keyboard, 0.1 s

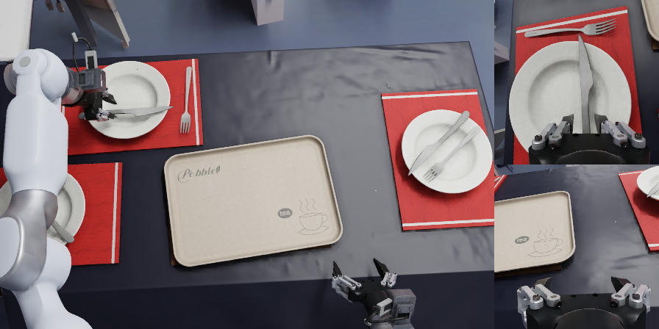R 233 1190 227, -14 67 73, 99 12 8, 90. L -315 1168 583, 24 95 22, 6 22 -98, 32. Camera 1225, 0 93 36, 100 0 0

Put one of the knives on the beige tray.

L> f1 x32
